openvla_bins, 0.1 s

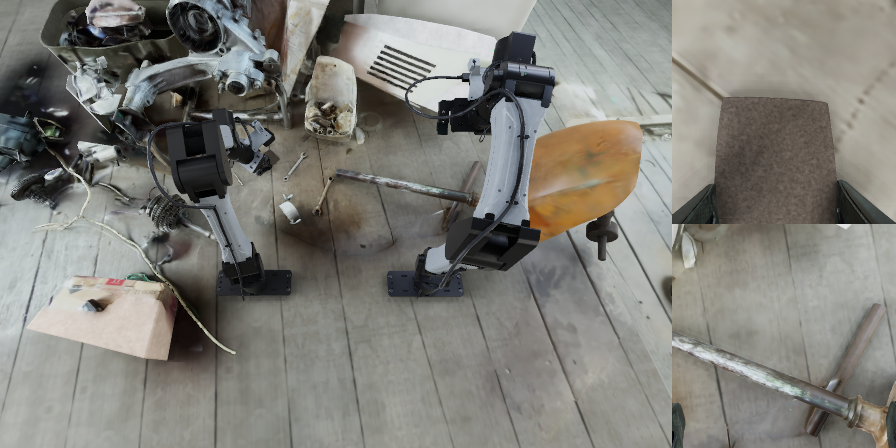R 282 -220 724, -2 -6 100, 100 1 2, 98. L -239 -204 1051, 34 3 94, 74 61 -29, 58. Camera 879, 0 -42 -91

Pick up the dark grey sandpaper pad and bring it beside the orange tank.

128 128 128 128 128 128 255 130 125 118 127 127 127 138
